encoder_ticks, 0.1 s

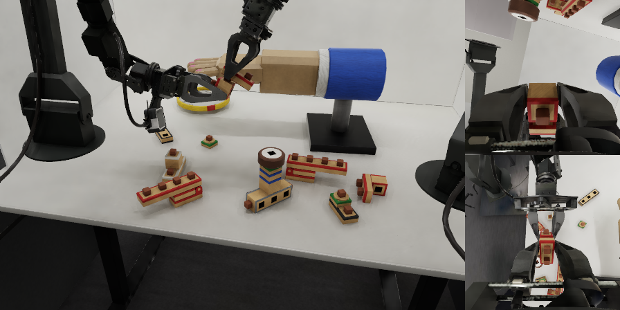R joints 43 7 12 33 65 -57, 220 65 253, -24 47 -85, 97 5 -25, 30. L joints 0 7 61 -85 79 -38, 207 91 207, 0 -98 -21, 97 5 -25, 31. Camera -451 -73 476, 84 17 -52, 20 -98 0
2541,2132,2181,2424,2787,1395,30,2053,2128,2744,1083,2950,1617,31

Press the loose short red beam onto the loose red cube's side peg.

2555,2144,2181,2407,2787,1410,0,2050,2123,2741,1082,2949,1614,0
